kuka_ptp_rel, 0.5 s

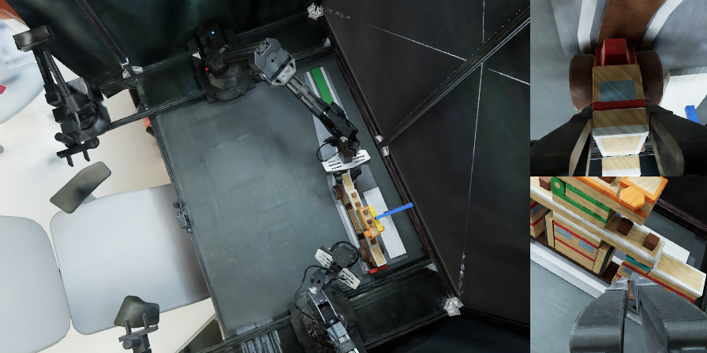R joints 7 -36 71 -71 65 101, 162 -291 138, 83 29 -48, 45 -85 26, 0. L joints 30 36 -16 -22 47 -135, 242 -85 69, -4 -50 -87, 100 -7 0, 31. Camera -107 -197 1349, 8 18 -98, 93 -37 1

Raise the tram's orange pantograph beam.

R: PTP_REL {A1 -2.28, A2 1.35, A3 -0.67, A4 -2.02, A5 -1.93, A6 0.95}
L: GRIP(0.0)
